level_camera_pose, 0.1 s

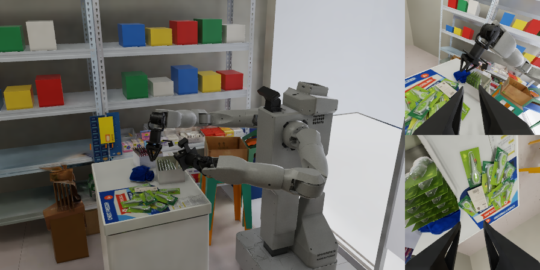R -255 746 1689, -12 96 -27, -13 -28 -95, 45. L -116 663 1548, -65 8 76, 70 -32 63, 29. Base. Camera 904, 0 34 94, 100 0 0
R436686672488596473487472405045 L471666637435508576570468563029 B500500500

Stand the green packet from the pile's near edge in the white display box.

R441691668491598480493479402044 L471669632432502573568463564030
